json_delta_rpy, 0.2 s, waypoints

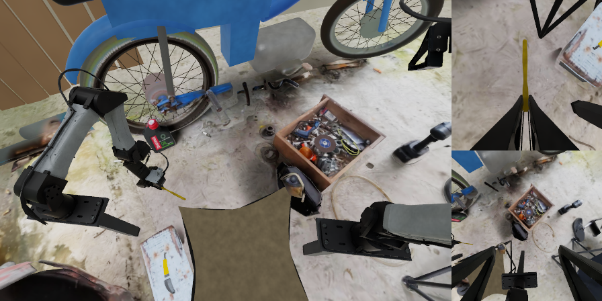R 272 -450 758, 46 -2 -89, -3 -100 1, 98. L 187 280 141, -25 -49 -84, -95 27 13, 10. Camera -95 -92 1032, 48 9 -87, 10 -99 -4

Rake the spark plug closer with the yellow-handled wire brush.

{"left": {"position": {"x": 65.6, "y": 4.6, "z": 11.0}, "rotation": {"roll": 12.3, "pitch": -1.9, "yaw": 18.9}, "grip": 0.00}}
